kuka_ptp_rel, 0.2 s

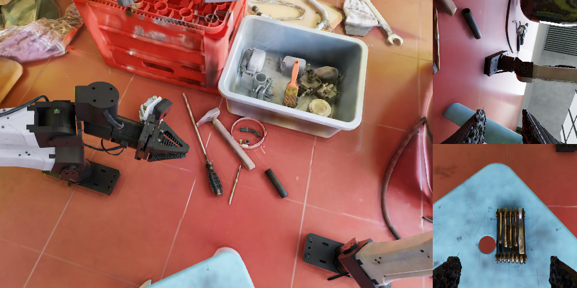R joints 141 80 95 -75 28 43, -191 -97 316, -5 63 -78, 100 3 -4, 67. L joints -58 37 17 0 25 -86, 84 80 180, 9 -94 -32, 12 -31 94, 30. Camera -113 -59 728, 39 12 -91, 31 -95 1

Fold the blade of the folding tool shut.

R: PTP_REL {A1 0.04, A2 -0.18, A3 -0.22, A4 0.15, A5 0.02, A6 0.07}
R: GRIP(67.7)
